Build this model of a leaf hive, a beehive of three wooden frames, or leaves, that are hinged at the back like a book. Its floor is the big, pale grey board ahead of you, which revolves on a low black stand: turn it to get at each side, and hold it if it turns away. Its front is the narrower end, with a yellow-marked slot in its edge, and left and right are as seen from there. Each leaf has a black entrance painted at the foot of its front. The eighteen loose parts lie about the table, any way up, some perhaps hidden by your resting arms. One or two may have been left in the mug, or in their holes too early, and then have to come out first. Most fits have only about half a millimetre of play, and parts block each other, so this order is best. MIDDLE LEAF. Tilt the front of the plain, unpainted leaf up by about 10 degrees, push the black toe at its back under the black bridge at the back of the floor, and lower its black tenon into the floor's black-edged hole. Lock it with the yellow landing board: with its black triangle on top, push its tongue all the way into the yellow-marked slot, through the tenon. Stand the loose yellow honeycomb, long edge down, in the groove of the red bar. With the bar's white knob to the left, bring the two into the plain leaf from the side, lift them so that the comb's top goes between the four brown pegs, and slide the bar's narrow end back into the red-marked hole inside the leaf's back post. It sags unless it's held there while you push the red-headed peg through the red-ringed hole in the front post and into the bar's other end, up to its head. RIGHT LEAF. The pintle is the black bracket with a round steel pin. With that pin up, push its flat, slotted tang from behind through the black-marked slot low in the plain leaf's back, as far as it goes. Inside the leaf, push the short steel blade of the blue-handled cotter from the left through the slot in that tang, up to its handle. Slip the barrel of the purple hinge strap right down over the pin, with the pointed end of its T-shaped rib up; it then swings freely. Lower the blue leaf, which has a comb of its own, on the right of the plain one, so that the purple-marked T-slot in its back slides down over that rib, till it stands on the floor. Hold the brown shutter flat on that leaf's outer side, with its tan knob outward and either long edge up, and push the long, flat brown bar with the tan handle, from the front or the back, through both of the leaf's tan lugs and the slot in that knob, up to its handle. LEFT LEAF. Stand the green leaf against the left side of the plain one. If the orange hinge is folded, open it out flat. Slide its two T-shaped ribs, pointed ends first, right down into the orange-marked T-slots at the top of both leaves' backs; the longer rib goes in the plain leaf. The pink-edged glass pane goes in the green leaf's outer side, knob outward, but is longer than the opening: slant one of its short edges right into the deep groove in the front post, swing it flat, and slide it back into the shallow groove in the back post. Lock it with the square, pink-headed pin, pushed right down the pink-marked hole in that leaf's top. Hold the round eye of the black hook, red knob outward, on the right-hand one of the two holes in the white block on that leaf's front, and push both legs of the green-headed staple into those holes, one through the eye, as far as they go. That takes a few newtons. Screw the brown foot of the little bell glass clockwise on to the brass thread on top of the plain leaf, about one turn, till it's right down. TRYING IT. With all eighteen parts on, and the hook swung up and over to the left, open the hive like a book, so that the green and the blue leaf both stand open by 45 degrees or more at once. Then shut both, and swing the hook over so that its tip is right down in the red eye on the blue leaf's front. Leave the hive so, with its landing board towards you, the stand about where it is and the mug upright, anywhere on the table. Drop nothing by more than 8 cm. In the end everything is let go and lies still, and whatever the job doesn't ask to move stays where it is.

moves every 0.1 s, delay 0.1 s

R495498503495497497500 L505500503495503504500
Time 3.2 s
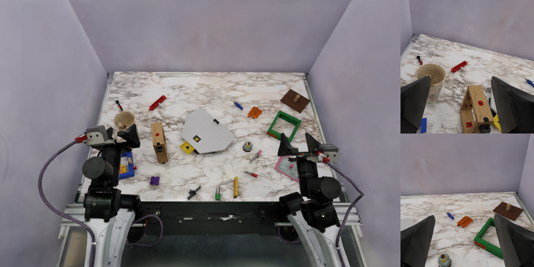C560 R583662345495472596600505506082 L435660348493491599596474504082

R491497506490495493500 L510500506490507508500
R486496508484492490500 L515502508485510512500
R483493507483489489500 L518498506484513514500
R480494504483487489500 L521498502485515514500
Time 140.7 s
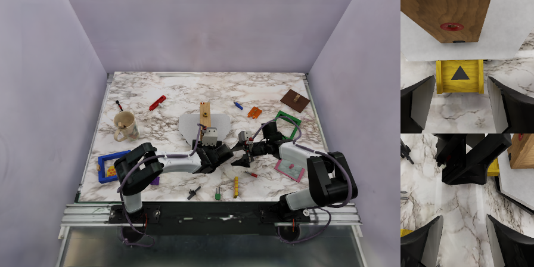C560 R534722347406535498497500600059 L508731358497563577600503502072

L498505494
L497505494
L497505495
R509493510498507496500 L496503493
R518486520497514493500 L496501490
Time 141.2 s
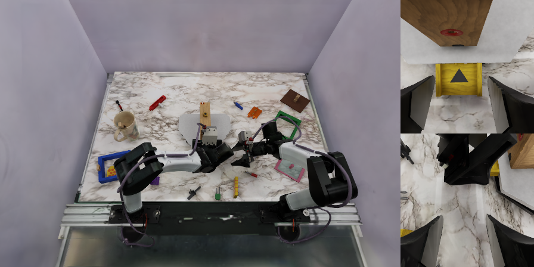C560 R534722347407535498498500600059 L508731358497563577600502502072

R517486520497513493500 L496501490
R522481523496517492500 L497498488
R526482521494519491500 L497495487
R522488515493516492500 L497495489
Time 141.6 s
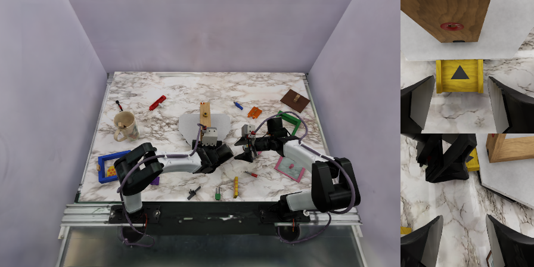C560 R540717354410542511512500599059 L508732356496564577600504501072

R527483516493519492500 L497492489
R529482515492520492500 L498488489
R525486511493517493500 L498488491
R528482511494520493500 L499485490
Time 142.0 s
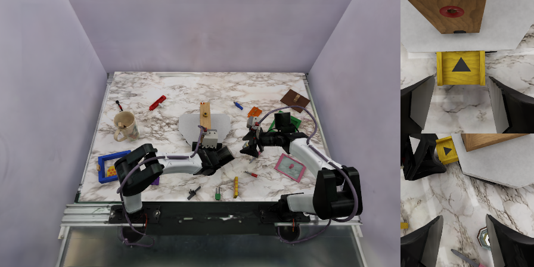C560 R548711360416548525530502596059 L508732354495565576600506501072

R530481508493521493500 L500482490
R525485506493518494500 L500482492502499498500
R530480507494520494500 L501481491502499498500
R532480505493522494500 L501480491502499498500
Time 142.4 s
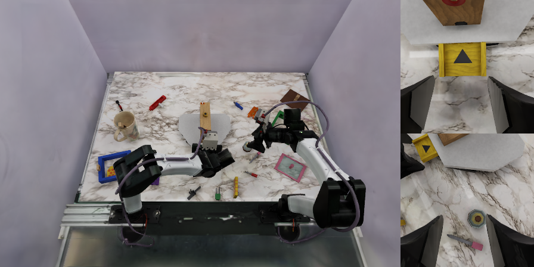C560 R555706363424554537545502589059 L507732352495565575600507501072

R539476502493526494500 L503478491502500498500
R543471501494528494500 L505476492502501497500
R542470496494528494500 L507474495501502499500
R541473492493529495500 L507474497499504501500
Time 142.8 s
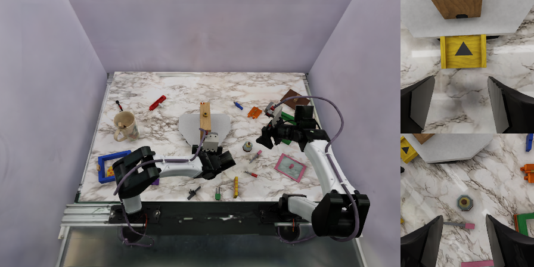C560 R566697364438559552565502576059 L507730349495566575600508500072

R541475487493529495500 L508471498497508505500
R541476484493530496500 L508471497494511508500
R540475481494530496500 L507471495491516512469
R539475479494531497500 L507472494488519515469
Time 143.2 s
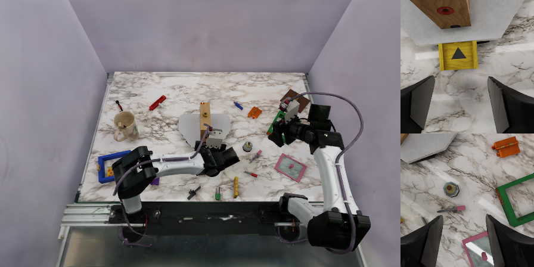C560 R578689361457563564583500556059 L511722351496567575599513493064

R537476475495531498500 L503480491486521517477
R537477473495531498500 L501487489485523519500
R527486480496523499500 L498496488484523520500
R516493488496514499500 L497499488484524520500
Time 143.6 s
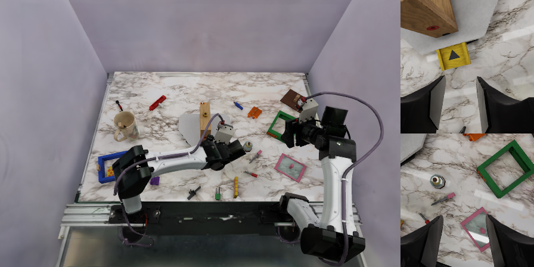C560 R588681354477565573595499531059 L514715350501573569593524474041

R508500495496508500500 L499498488484525519500
R505501498497505500500 L500496488484525517500
R505498501499504499500 L501497489484525516500
R504497502500503499500 L501499488484526515500
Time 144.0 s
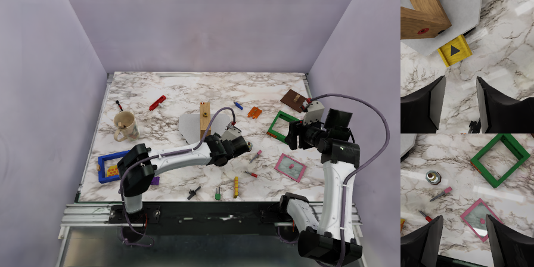C560 R589681352480567572596499527059 L515714348502580560581534452041

R504496502 L500501488484526515500
R503498502 L501501487484526514500
R501499502 L503501488484527513500
L503501488484527512500
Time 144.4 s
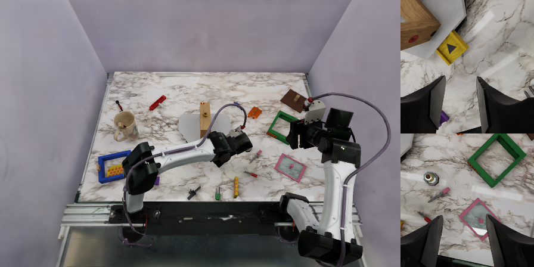C560 R590680352482567572597499525059 L516714346503587550562538431041

L503502488484527511500
L503502488484527510500
L504502488484528509500
L505502487484528509500
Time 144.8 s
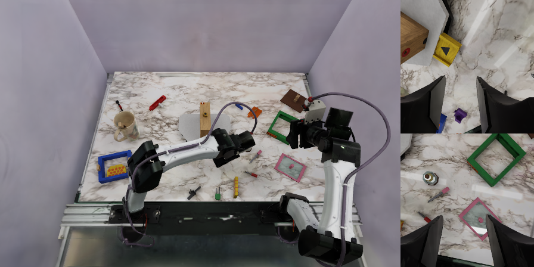C560 R590680353483567572597499524059 L517714345504592539540535415041

L506502487484528508500
L506503487484528507500
L506503487484529506500
L506503486484529505500
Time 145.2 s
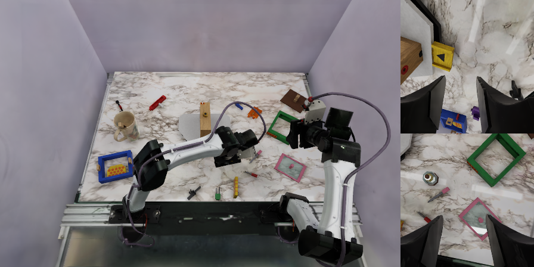C560 R590680353483567572597499524059 L519715343505596528515527405041

L507502486484529504500
L507502486483529503500
L508502485483529502500
L508502485483529502500
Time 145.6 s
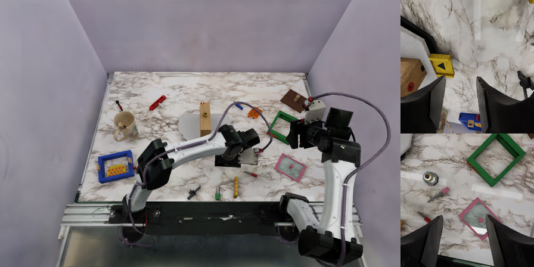C560 R590680353483567572597499524059 L522716342507598517489518402041

L509503484483529501500
L509504483482529500500
L509504482482529499500
L509504481482529498500
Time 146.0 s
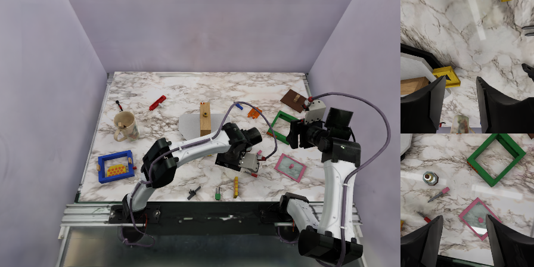C560 R590680353483567572597499524059 L525718341507600505464508407041

L511503480482529497500
L512502479482529496500
L512502479482529495500
L511502478481529494500
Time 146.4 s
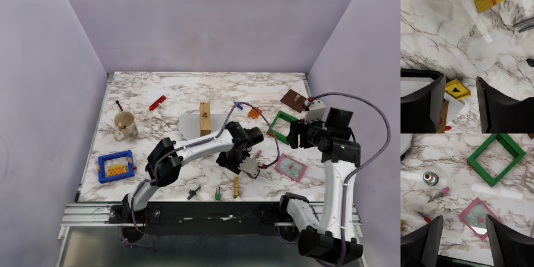C560 R590680353483567572597499524059 L529719339509599494441500419041

L511501477481528493500
L512501476481528492500
L513500475481527491500
L513499474480527490500
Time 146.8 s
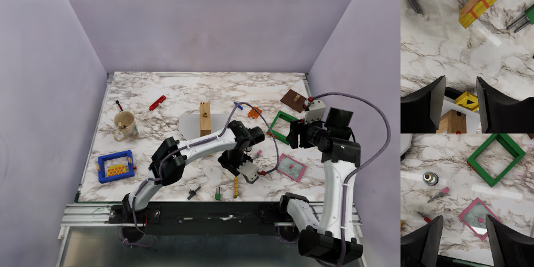C560 R590680353483567572597499524059 L532721336510598481422496437041

L513498474481526490500
L511497475482523490500
L509496476483520491500
L507495477484517492500
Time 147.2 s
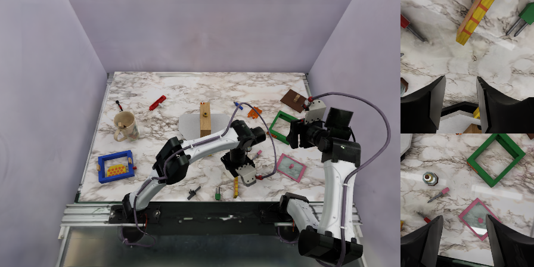C560 R590680353483567572597499524059 L537722333512595470410498457041

L507495478484515492500
L506495478484513493500
L505494478484512493500
L503494480486509494500
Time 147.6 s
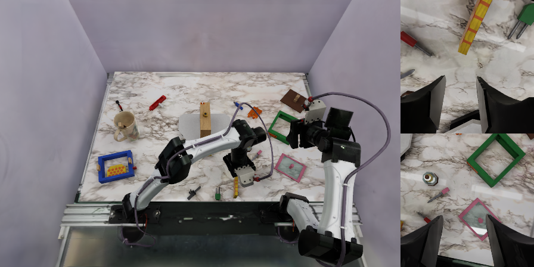C560 R590680353483567572597499524059 L539722332513592463405501470041

L501493482488505496500
L499493483489503498500
L498494484489501499500
L498494485490500499500
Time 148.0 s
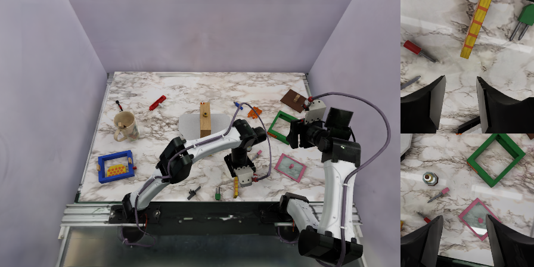C560 R590680353483567572597499524059 L540722331513591461403503474041

L498494485490500499500
L498494487491500499500
L499495489492500499500
L500496492495499499500
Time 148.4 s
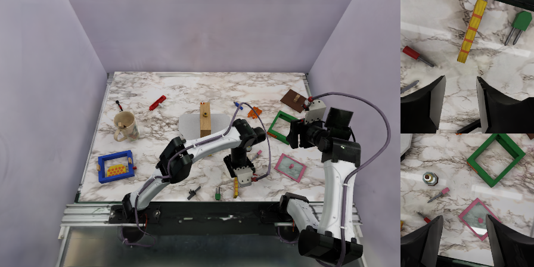C560 R590680353483567572597499524059 L539721328513589455403501474041

L501498495497499499500
L501500498
hold
hold
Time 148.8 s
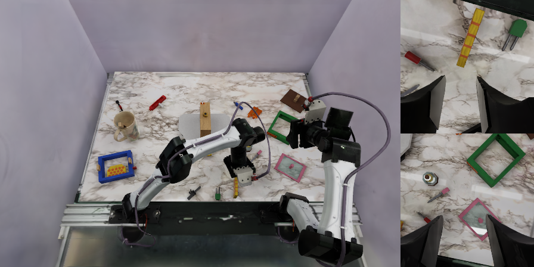C560 R590680353483567572597499524059 L539721327514587453403501474041

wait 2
L500504500
L500507499
L500510498
L500510498
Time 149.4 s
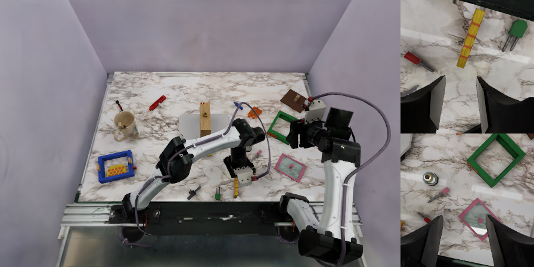C560 R590680353483567572597499524059 L539722327513587452403500474041

L501509498
L502507499
L502506498
L503503499
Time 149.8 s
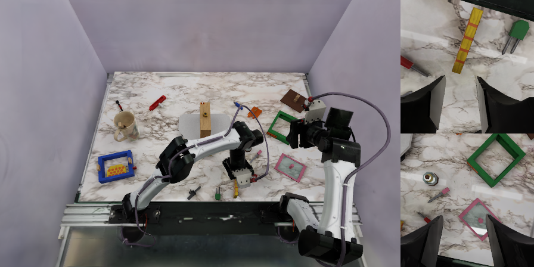C560 R590680353483567572597499524059 L538726326512587452403499474041

L503503497
L504502496
L504502495
L505499495
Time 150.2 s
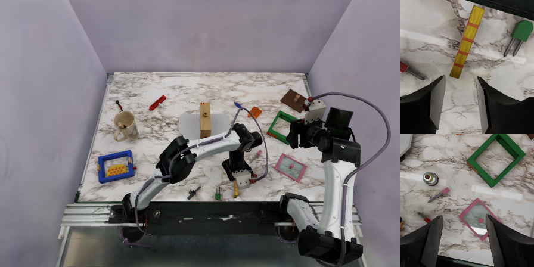C560 R590680353483567572597499524059 L538729326512587452404498473041

L506498494
L505499492
L505500491
L505500490
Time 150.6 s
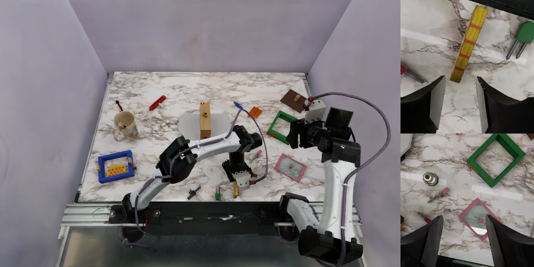C560 R590680353483567572597499524059 L538732325512587452404498473041

L506499491502500498500
L506497492502500497500
L506495494502500497500
L505494495502500498500
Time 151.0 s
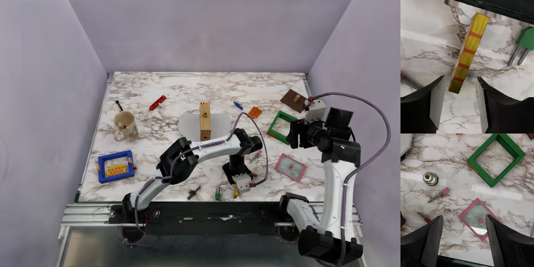C560 R590680353483567572597499524059 L539734324512587452404498473041

L505491496502500497500
L504491495502501497500
L504491495502501497500
L504491495
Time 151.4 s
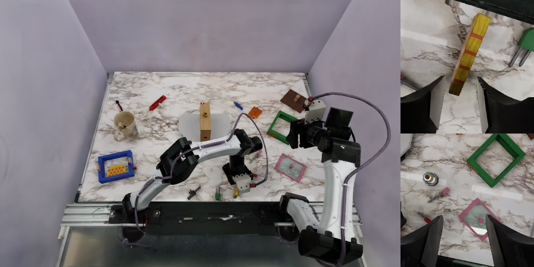C560 R590680353483567572597499524059 L539734324512587452404498472041

L503490496
L503490498
L501493501
L500497502
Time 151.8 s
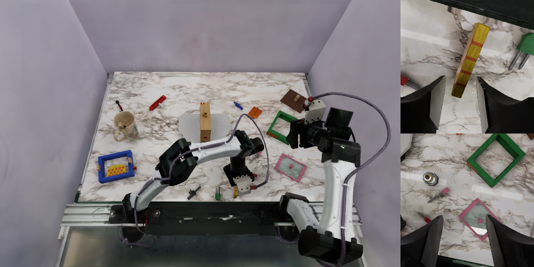C560 R590680353483567572597499524059 L540731323514587453404502473041

L499502501
L498504501
L499504501
L499503501
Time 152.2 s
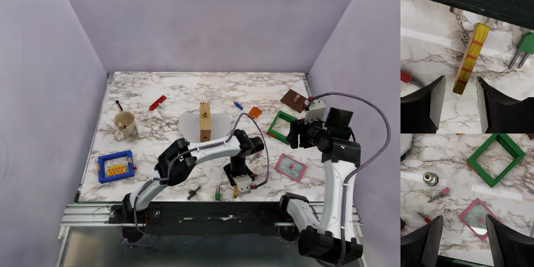C560 R590680353483567572597499524059 L540731323515587453404502473041

L499502501
L500502501
L500502501
L500502501
L500502501
L500502501
L500502501
L500502501
L500502501
L500502501
L500502501
L498495505
L497487509
L496480512
L495477514
L492478515
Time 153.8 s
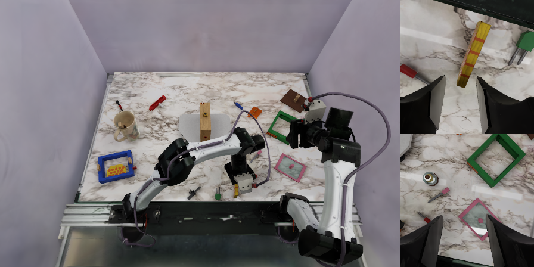C560 R590680353483567572597499524059 L541726324516587454404504473041

L489481515499501503500
L489489509499502504500
L490496504499502504500
L491501501499502504500
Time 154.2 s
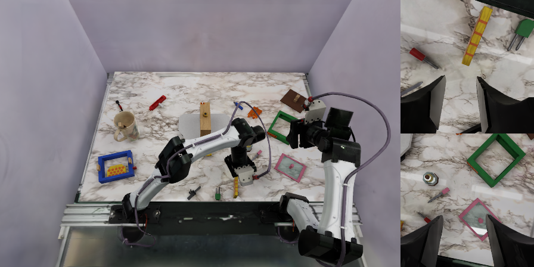C560 R590680353483567572597499524059 L540720328516587454404503471041

L493503501499502503500
L496502502
L497502503
L498501503
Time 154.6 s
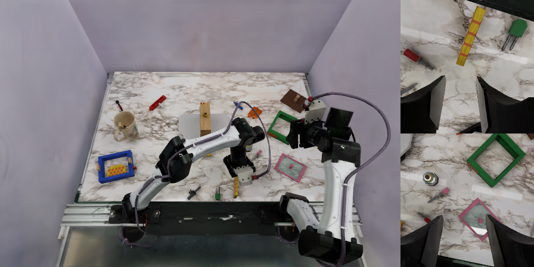C560 R590680353483567572597499524059 L539721327514587453404500472041

L498501503
L499500502
hold
hold
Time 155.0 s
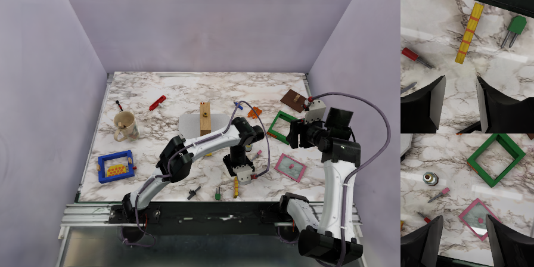C560 R590680353483567572597499524059 L539721328513587453404500473041

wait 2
L501503498
L501505497
L502508495
L502510494
L501513494
L501512494
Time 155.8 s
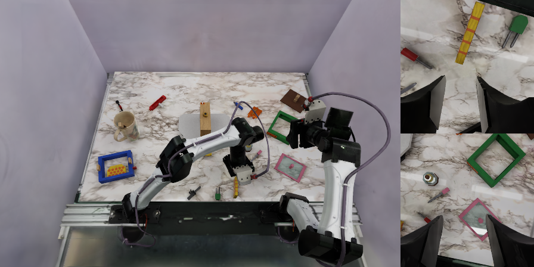C560 R590680353483567572597499524059 L538723328513587453404500473041

L503511493
L503509492
L504508491
L504508489
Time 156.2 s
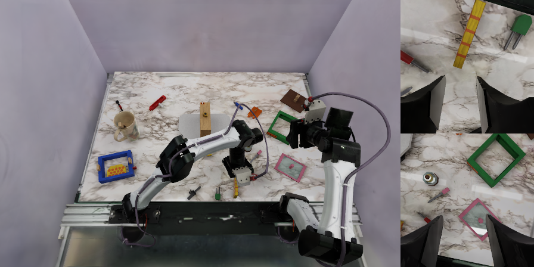C560 R590680353483567572597499524059 L538726328513587452404499473041

L505506488
L504505489
L504504489
L504504490
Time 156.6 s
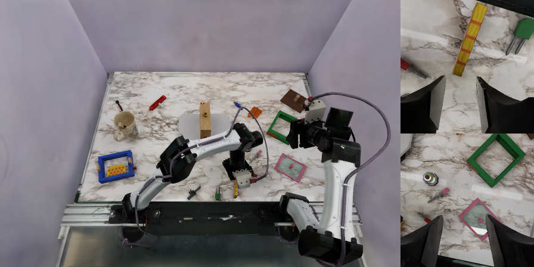C560 R590680353483567572597499524059 L539729327512587452404499473041

L504504489
L504505488
L504505487
L504504488
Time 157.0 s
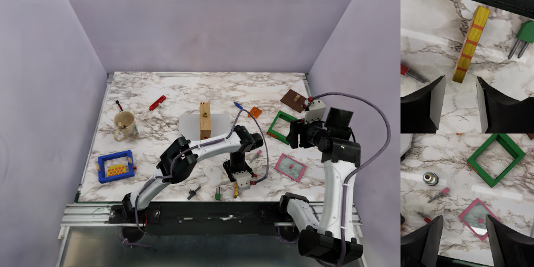C560 R590680353483567572597499524059 L539732326512587452404499473041

L504500490
L503497492
L502497492
L501496492
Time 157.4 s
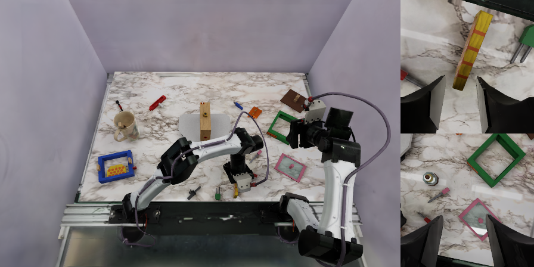C560 R590680353483567572597499524059 L540733325512587453404499473041

L501496492
L502494493
L503491496501500497500
L503490499501500496500
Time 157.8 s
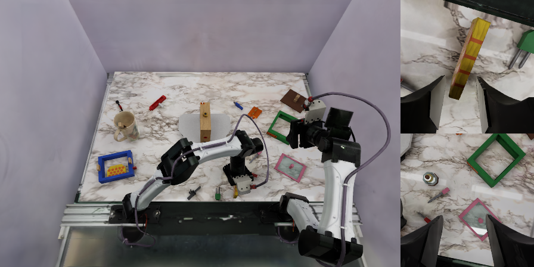C560 R590680353483567572597499524059 L540734323512587452404498473041

L502492501501500497500
L501497500
hold
L499504500
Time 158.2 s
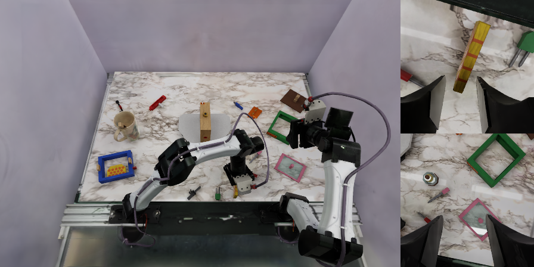C560 R590680353483567572597499524059 L540731323515588454404502473041

L499504500
L499503499
L499503500
L499503500
L499503500
L499503500
L499503500
L499503500
L499503500
L499503499
L499503499
L499503499
L499503500
L499503498
L499503496500501500500
L499502496
L500502497
L503498498
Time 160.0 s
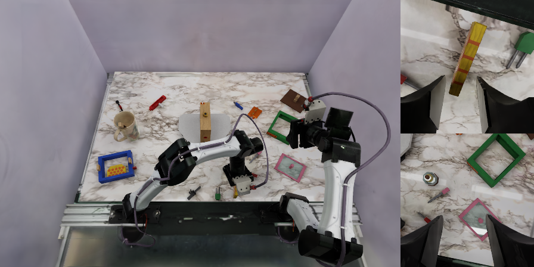C560 R590680353483567572597499524059 L539732323513587453404500473041

L504498498
L503498498
L503498498
L503497498
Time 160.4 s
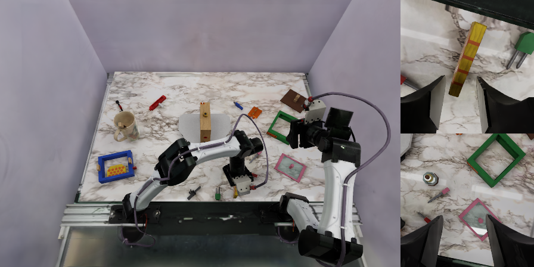C560 R590680353483567572597499524059 L539733323513587453404500473041

L503496499
L503496499
L502496500
L501496501
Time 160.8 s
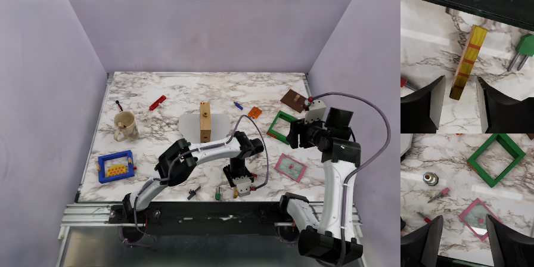C560 R590680353483567572597499524059 L540733322513587453403501474041

L501496501
L501496501
L501496501
L501496501
L501496501
L501496501
L501496501
L501497501
L501497501
L501497501
L501497501
L501497501
L500498501
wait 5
L500500500500500500460
